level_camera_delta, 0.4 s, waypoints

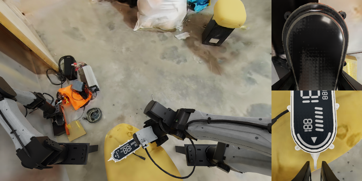R 41 574 16, -48 84 -27, -48 0 88, 15. L -576 887 174, 1 98 -19, 91 7 41, 51. Camera 997, 0 92 39, 100 0 0

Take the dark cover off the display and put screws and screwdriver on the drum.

R504511490498498501494 L500500500500500500494
